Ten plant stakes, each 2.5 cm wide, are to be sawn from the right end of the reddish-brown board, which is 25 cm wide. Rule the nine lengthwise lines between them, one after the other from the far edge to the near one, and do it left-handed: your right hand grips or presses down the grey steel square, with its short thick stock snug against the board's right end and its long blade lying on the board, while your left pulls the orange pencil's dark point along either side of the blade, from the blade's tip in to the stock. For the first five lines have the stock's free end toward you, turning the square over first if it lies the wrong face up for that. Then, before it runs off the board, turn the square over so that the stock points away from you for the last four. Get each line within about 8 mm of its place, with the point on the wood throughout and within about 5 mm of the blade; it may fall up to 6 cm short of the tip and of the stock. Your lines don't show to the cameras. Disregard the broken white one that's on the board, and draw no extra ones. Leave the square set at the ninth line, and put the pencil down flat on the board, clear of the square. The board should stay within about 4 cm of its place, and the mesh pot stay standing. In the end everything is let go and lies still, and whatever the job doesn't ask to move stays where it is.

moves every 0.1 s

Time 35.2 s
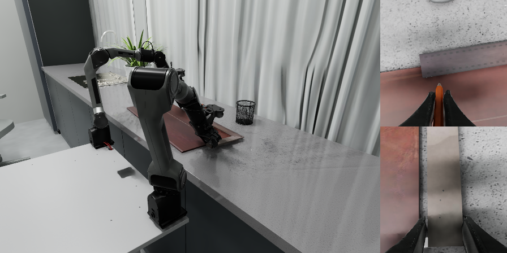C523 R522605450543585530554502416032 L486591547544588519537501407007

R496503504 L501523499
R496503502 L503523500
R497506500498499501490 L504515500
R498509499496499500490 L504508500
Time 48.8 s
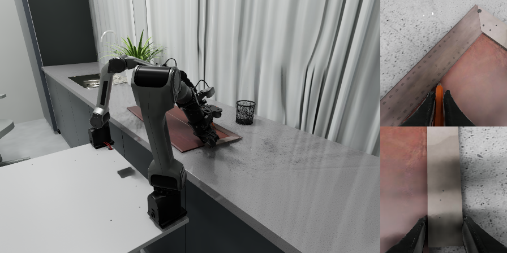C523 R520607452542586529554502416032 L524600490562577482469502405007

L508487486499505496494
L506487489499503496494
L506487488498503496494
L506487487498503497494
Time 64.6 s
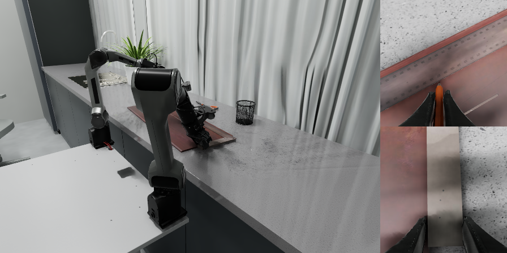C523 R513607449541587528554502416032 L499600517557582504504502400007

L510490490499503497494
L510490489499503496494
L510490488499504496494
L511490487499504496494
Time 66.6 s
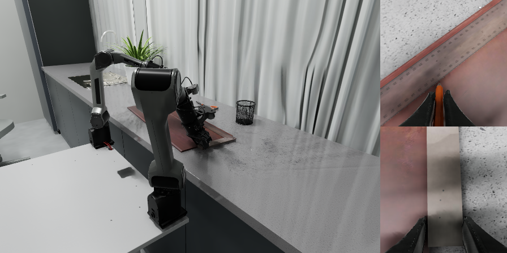C523 R513607449541587528554502416032 L508600503560580493486502401007

L509488489498503496494
L509488489498504496494
L510487487498504496494
L510487486499504495494
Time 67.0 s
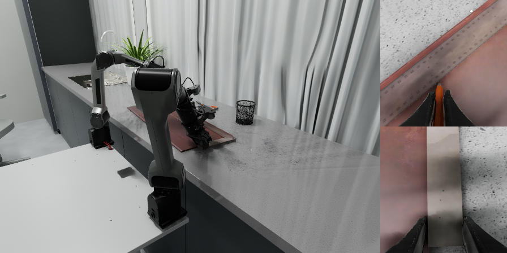C523 R513607449541587528554502416032 L509600501561579491482502402007

L508488489498503496494
L509487489498503496494
L510487488498503496494
L510486486498504495494
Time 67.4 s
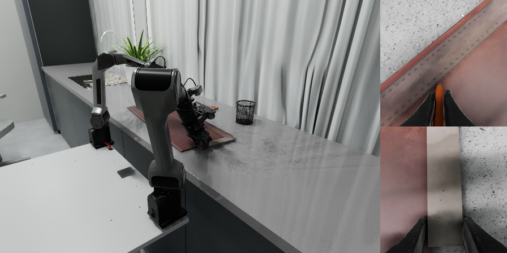C523 R513607449541587528554502416032 L511600498561579489479502402007

L510486486498504495494
L508487489498503496494
L509486489498503496494
L509486488498503496494
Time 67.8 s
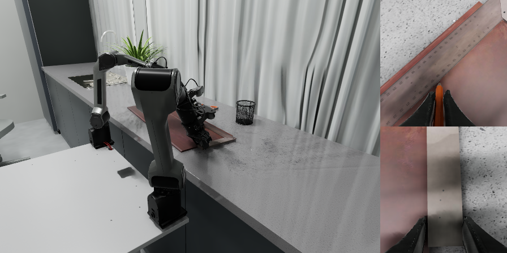C523 R513607449541587528554502416032 L513600495561578486476502403007

L510486486498504495494
L510485486498504495494
L508485489498503495494
L508486488498503496494
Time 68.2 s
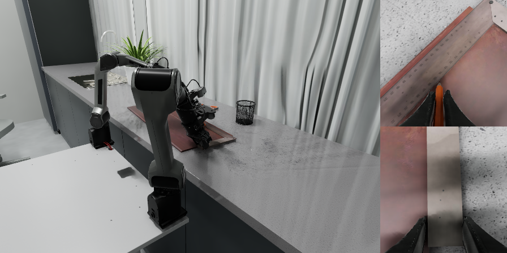C523 R513607449541587528554502416032 L515600492561577484472503404007

L509485488498503496494
L510485486498504495494
L510484486498504495494
L508484489497503496494
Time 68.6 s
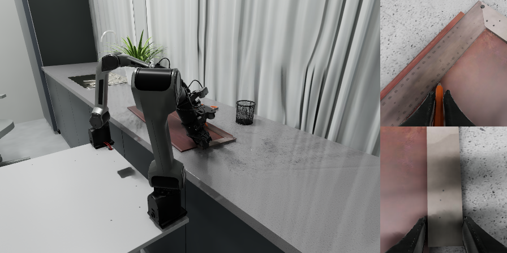C523 R513607449541587528554502416032 L517600489561577482468503405007

L508484488497503496494
L508484487497503495494
L509483486498504495494
L509483485498504495494
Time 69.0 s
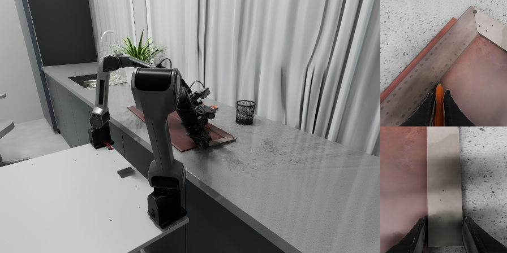C523 R514607449541587528554502416032 L519600487561576479465503406007

L507483488497503496494
L507483489497503496494
L508483488497503496494
L508482486497504495494
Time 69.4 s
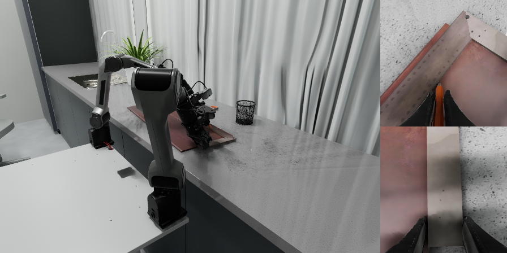C523 R514607449541587528554502416032 L520600484561576477462503408007

L509482485497504495494
L507482488498503495494
L507482488497503496494
L507481488497503495494
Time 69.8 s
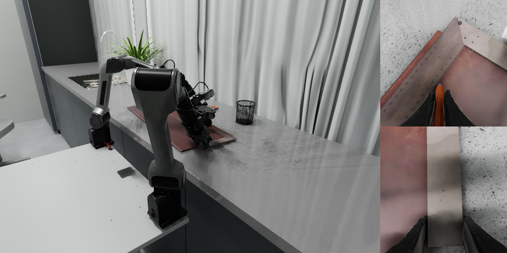C523 R514607449541587528554502416032 L522600481561575475459503409007

L507481488497503495494
L507478490497503495494
L507474492497502494494
L507471494497501493494
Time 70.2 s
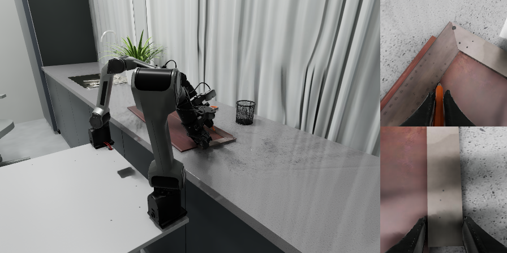C523 R514607449541587528554502416032 L523600479561575473456503410007

L507468496497500493494
L506468497497500493494
L505469497497500493494
L505470498497499493494
